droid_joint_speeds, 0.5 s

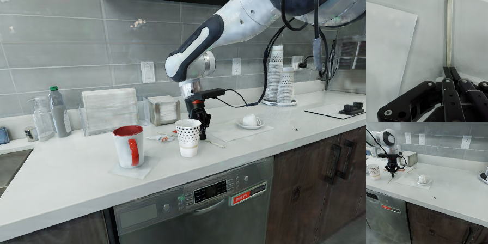R joints 1 46 7 -74 -9 102 -9, 660 55 14, -29 -10 -95, -31 95 -1, 5. Camera 41 398 310, 88 -36 -31, -39 -92 -4

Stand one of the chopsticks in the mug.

[0.03, -0.39, 0.07, -0.22, 0.01, 0.01, -0.13, 1.00]
